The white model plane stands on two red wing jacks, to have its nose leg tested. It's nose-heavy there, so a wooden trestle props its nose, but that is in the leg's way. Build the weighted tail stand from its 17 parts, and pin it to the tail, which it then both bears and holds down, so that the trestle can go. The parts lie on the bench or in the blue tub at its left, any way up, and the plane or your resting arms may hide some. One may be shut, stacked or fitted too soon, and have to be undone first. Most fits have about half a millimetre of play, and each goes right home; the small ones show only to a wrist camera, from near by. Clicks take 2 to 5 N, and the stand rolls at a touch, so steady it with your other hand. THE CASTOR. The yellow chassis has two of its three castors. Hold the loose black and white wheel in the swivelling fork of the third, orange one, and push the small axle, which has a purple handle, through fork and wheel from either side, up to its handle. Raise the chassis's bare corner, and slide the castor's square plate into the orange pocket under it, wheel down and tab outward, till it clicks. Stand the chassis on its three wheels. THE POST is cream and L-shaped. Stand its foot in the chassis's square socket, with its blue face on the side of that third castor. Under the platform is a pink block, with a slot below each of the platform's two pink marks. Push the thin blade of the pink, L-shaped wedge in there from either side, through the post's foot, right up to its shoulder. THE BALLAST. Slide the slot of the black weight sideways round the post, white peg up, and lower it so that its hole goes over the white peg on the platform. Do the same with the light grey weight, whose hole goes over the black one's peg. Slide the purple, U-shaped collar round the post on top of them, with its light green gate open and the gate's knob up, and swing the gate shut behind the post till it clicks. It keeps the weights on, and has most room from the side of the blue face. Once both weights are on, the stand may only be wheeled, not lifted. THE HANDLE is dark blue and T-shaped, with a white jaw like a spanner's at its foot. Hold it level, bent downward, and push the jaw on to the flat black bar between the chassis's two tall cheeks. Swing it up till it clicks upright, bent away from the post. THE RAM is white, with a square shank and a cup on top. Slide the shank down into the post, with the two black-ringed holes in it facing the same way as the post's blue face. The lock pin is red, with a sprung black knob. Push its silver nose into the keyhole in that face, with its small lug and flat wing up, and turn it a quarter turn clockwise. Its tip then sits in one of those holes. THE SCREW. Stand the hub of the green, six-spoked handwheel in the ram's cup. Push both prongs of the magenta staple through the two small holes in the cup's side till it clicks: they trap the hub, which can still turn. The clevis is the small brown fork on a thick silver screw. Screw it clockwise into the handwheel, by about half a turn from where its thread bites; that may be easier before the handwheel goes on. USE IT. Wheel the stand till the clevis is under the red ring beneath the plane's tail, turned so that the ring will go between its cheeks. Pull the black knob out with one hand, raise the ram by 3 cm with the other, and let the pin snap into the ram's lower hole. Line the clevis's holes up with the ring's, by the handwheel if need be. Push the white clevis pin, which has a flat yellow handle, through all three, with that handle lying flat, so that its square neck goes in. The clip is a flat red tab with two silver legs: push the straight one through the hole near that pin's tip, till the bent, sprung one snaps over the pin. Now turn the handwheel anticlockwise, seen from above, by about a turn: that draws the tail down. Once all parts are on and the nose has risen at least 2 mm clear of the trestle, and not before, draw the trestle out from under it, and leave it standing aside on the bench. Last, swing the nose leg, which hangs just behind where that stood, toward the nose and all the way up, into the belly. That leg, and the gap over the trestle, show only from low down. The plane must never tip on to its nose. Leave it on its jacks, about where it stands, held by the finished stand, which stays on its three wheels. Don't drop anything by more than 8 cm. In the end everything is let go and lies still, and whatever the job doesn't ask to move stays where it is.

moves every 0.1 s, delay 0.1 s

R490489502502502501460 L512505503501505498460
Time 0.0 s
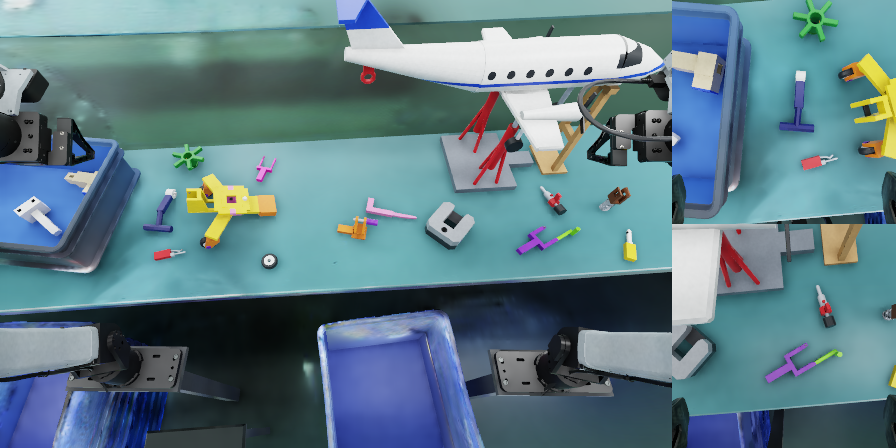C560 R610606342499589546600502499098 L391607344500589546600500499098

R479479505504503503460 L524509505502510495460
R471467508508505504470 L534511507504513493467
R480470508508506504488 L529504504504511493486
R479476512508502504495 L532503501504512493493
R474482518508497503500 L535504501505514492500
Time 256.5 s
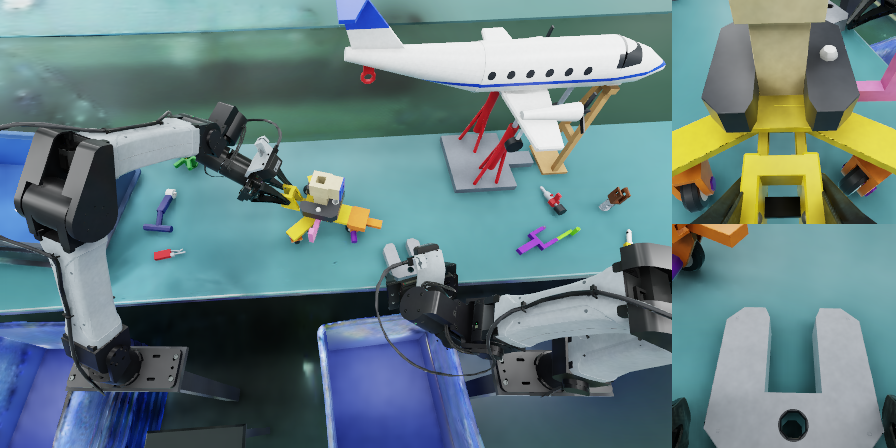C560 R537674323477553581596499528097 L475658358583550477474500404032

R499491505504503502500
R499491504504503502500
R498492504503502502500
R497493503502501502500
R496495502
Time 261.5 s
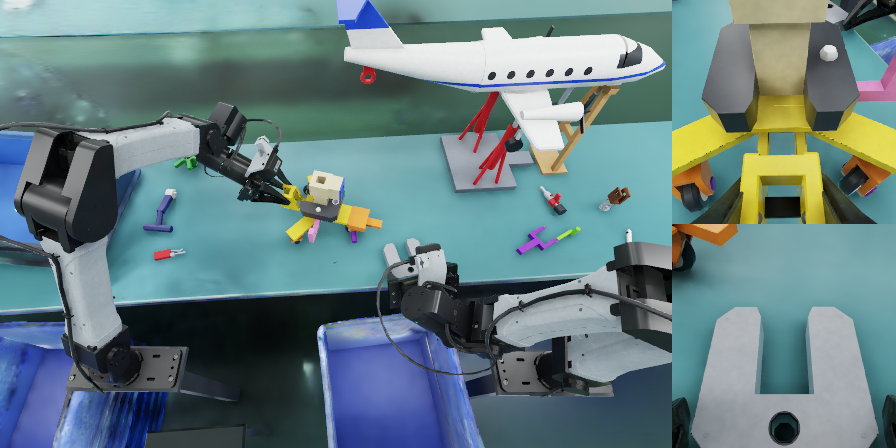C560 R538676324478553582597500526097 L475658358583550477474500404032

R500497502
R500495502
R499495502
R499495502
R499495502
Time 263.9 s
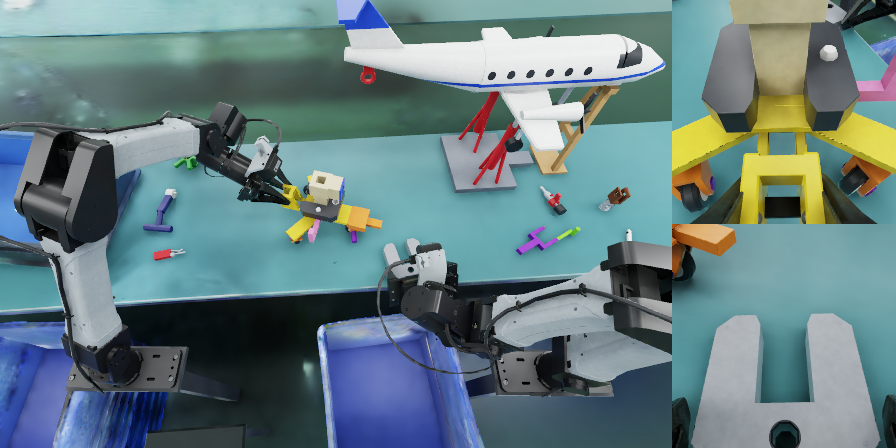C560 R538675325478551583597501525097 L475658358583550477474500404032

R500507498500500498494
R501507498
R501507498
R501508498499500497500
R500505498
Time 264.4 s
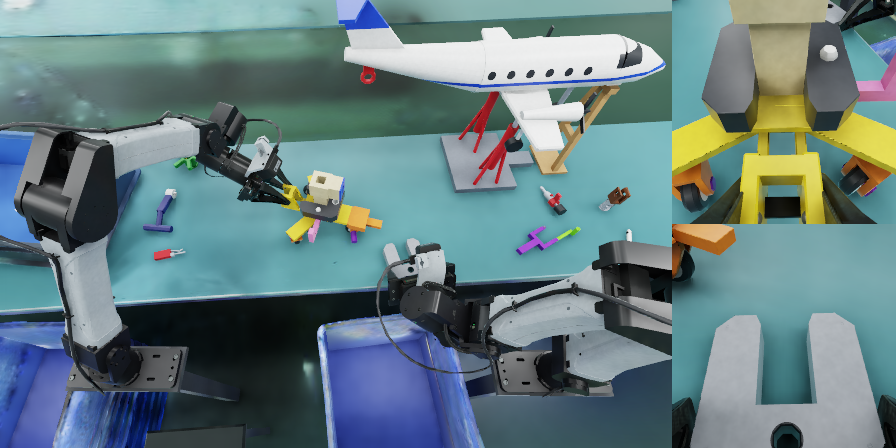C560 R538676325478550584597501525092 L475658358583550477473500404032

R500503498499500499478
R498501499500500500478
R498500499500500501489
R498500499500500501489
R498500499500499501489
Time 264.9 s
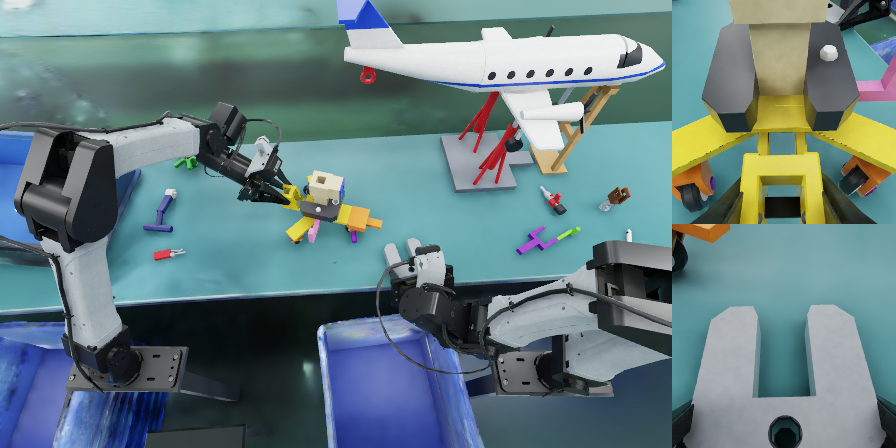C560 R539677325479551584597500524082 L475658358583550477473500404032

R498500499
R498500499
hold
hold
hold
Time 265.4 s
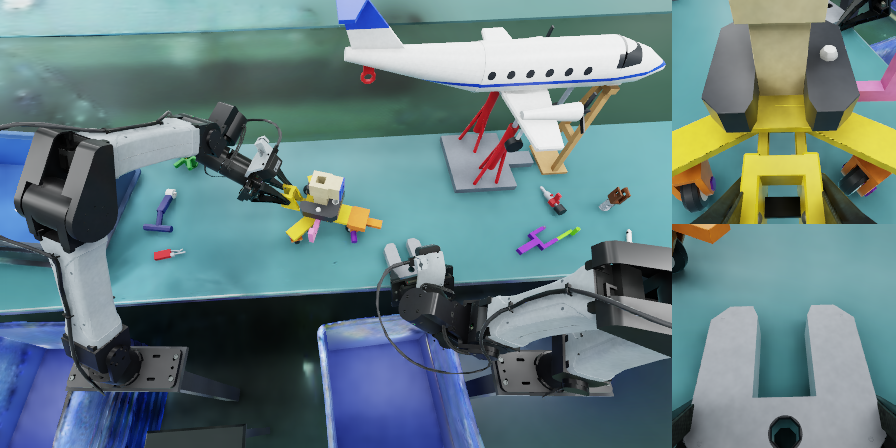C560 R538677325479551584597500524082 L475658358583550477473500404032

hold
hold
hold
hold
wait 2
R506491498498501496490 L501498503501493499490
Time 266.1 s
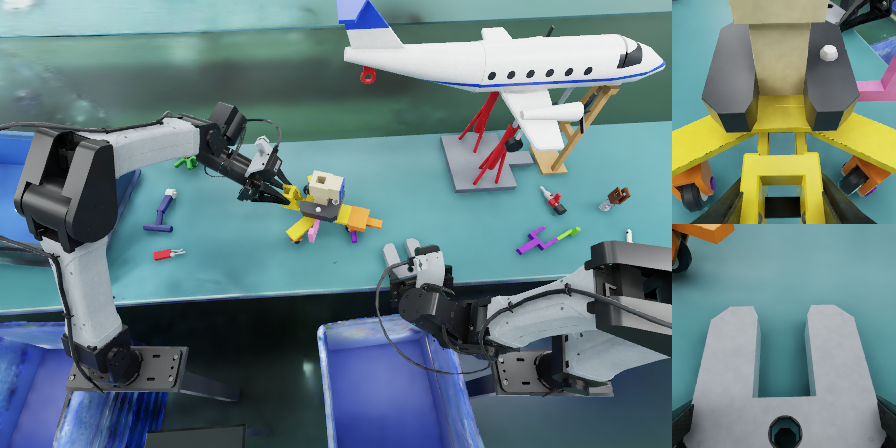C560 R538677325479551584597500525082 L475658358583550477473500404032

R512482496496501493490 L502497505501487499490
R513470492496503495490 L497500494498485501490
R510464489497505498490 L493504480493485503490
R490456495499509504490 L494504482493490503490
R471448503502513510490 L498502489495495502490
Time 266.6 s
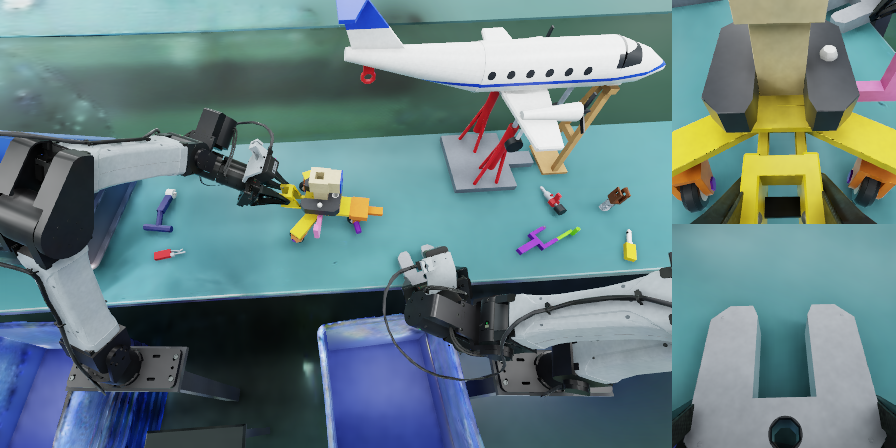C560 R546673319489562577595484526082 L475658357587549491488503401032

R464449509505514514490 L501501496498498501490
R462453512508514513490 L500500497
R466459514509515509490 L500500497
R462457516510516508490 L500500497
R470460516511514509490 L500500497
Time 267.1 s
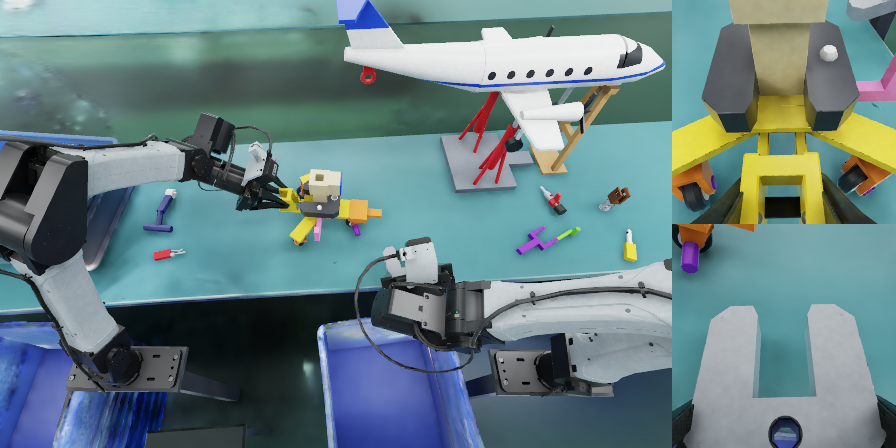C560 R534663318496566575598487517082 L474658356586550492491500400032

R469459516513514509490 L501500497
R469458514513514506490 L501500498
R464457515514514507490
R460454514515514509490
R460453513517514509490
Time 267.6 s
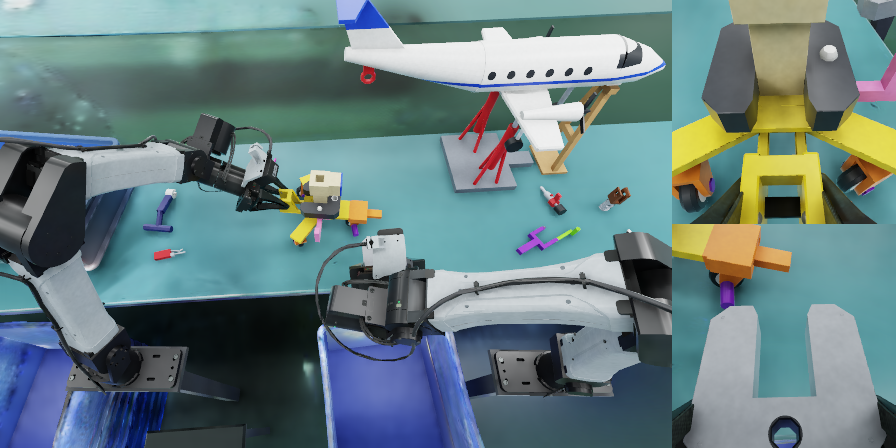C560 R522656319506565576599487504082 L474658356586550493491500400032

R465457513517512508490
R462461513517510510490
R460463513517508511490
R458464513517507511490
R460472518516504508490
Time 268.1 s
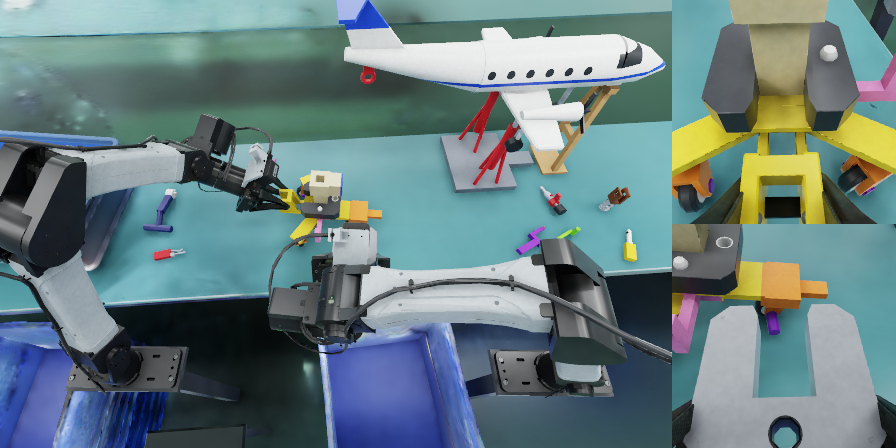C560 R506649319513560579599490491082 L474658355586550492491500400032

R462478523514502506490
R467481526513501503490
R480479523512501501490
R488480524512500501490
R492479528512500502490
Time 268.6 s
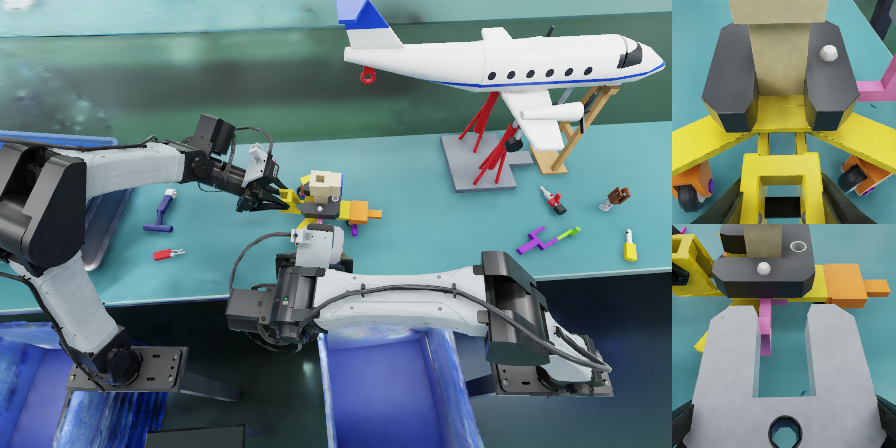C560 R492651320510559581599497491082 L474658355586550492491500400032

R492481530512500502490
R496483529511501500490
R500483524511501498490
R504484522510502497490
R506484521510502498490
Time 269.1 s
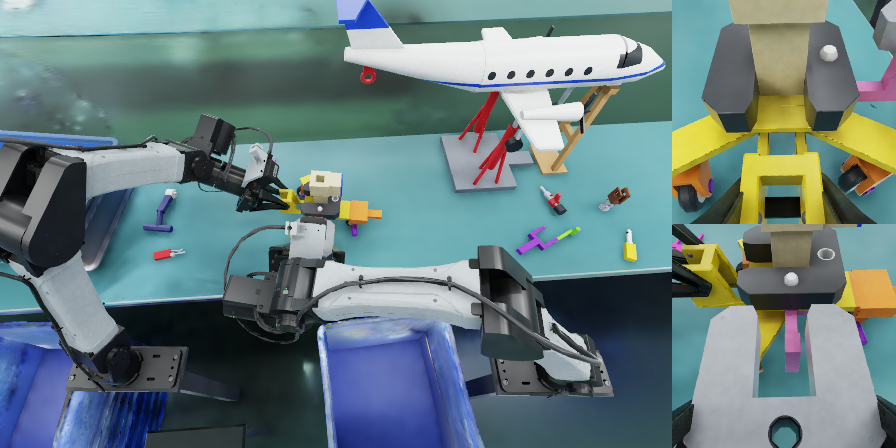C560 R488652324505558581600501493082 L474658355586550492491500400032

R507485523510503498490
R510487523510504497490
R512488523510504496490
R511488521510503497490
R510487518510503497490
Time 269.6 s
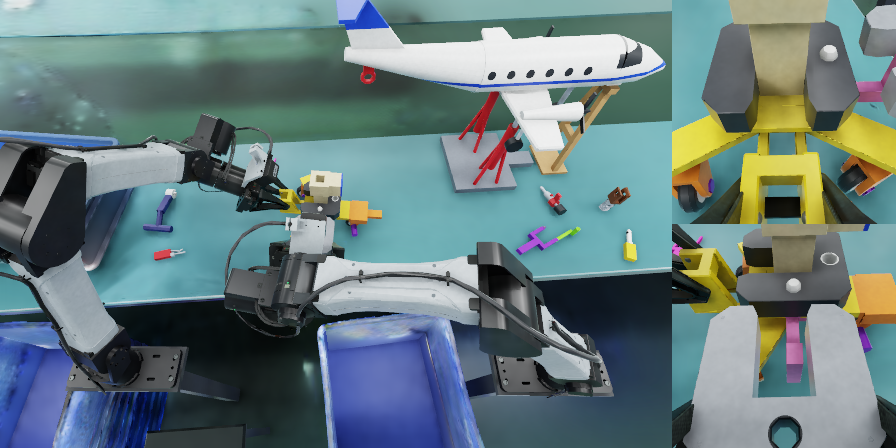C560 R488653327506558581600501492082 L474658355586550492491500400032

R509483517510503497490
R508480516510503498490
R508480516510503498490
R508480516510503498490
R507480515510503498490
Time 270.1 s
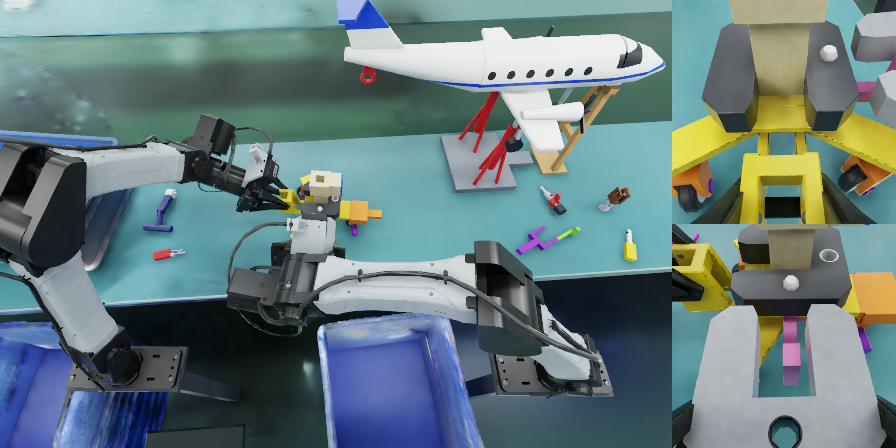C560 R488654328506557582600500492082 L474658355586550492491500400032

R505482511509502498490
R502485507507501500490
R500486505506501501490
R501487505505501500490
R500488504505501501490
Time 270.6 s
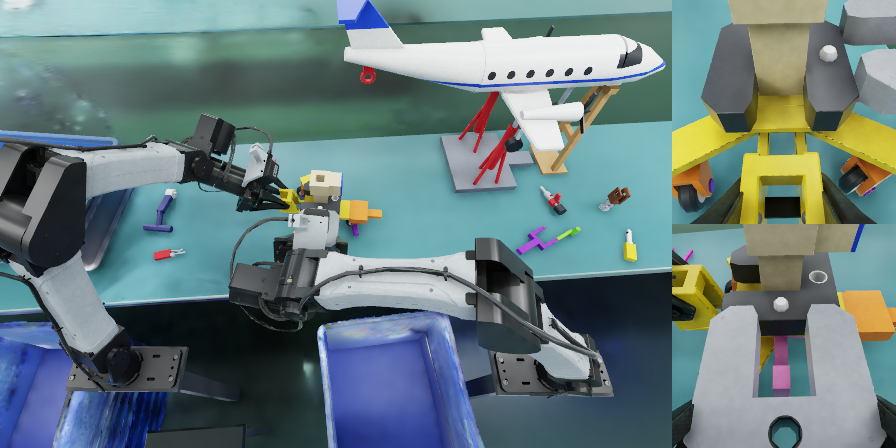C560 R490652330509554584600498491082 L474658356586550493492500400032

R499489504504501502490
R499491504503501502490
R499494502
R499502498497500501490
R498505495496499501490
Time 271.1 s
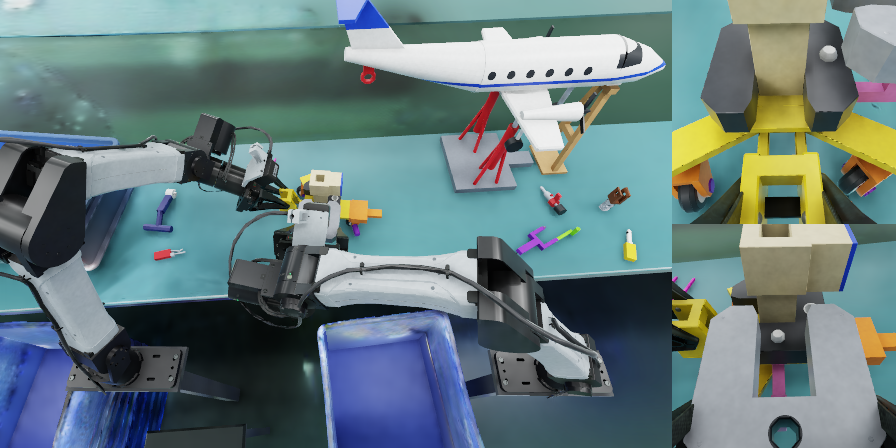C560 R490648333510547588599498489082 L474658356586550493492500400032

R497505495496499502490
R498506495496499501490
R498505495496499501490
R499503496
R499502497
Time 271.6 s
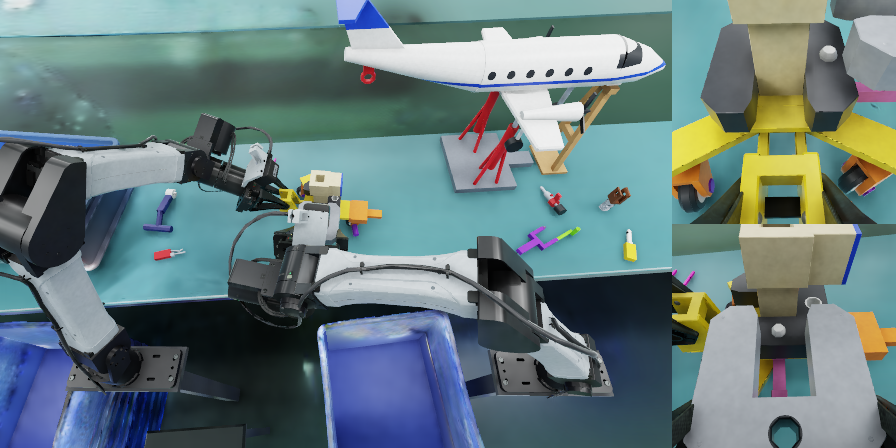C560 R490649332510550586599499490082 L474658356586550493491500400032

hold
hold
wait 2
R500500503
R498500505500499501490
R497501506
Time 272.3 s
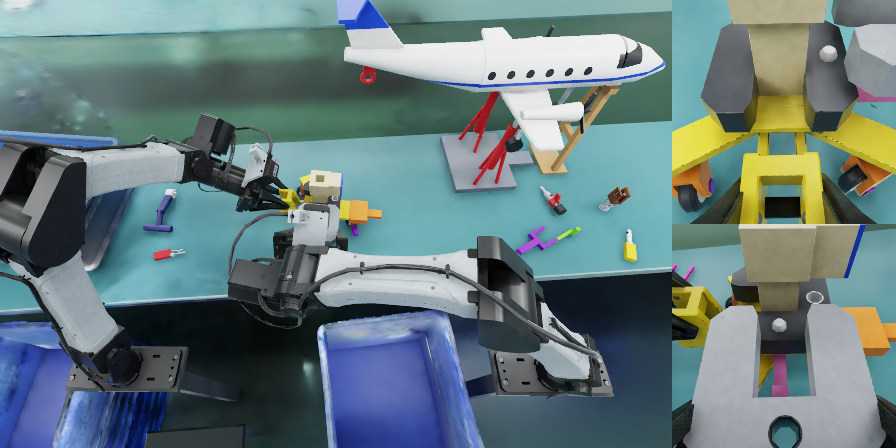C560 R490650332509551586599500490082 L474658355586550493491500400032

R499502507
R503502509
R505503511
R505503512
R506503511500500497490
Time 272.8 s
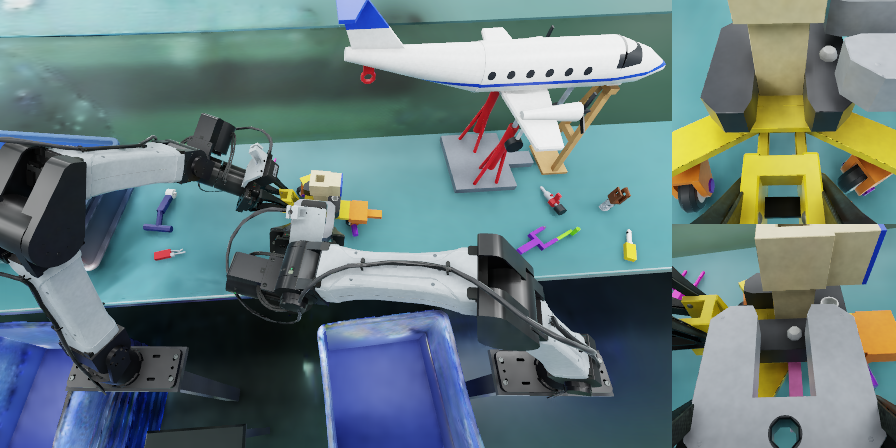C560 R488649334507551586600503490082 L474658355586550493491500400032

R506502511500499497490
R506503511499499497490
R507501511499499496490
R507499512500499497490
R507497515
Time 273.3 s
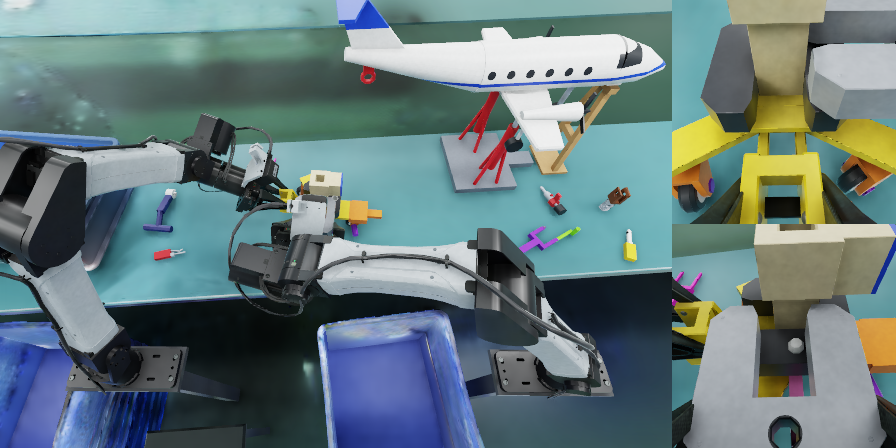C560 R488651337507551586600502491082 L474658356586550493491500400032

R509496518
R510496520
R511495523501502497490 L502500498
R512495525501502497490 L503500497
R512495528501503498490 L503500496
